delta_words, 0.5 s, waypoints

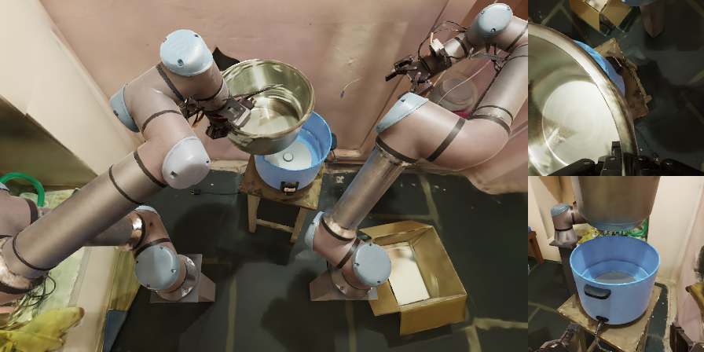R 448 700 705, -78 59 -22, -27 0 96, 87. L -72 609 460, 18 96 22, -62 28 -74, 8. Camera 1049, 1 89 46, 100 -1 0

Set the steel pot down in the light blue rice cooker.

R right 0 tipaway 0 open 1 L right 119 down 29 away 22 ccw 10 tipright 1 close 8
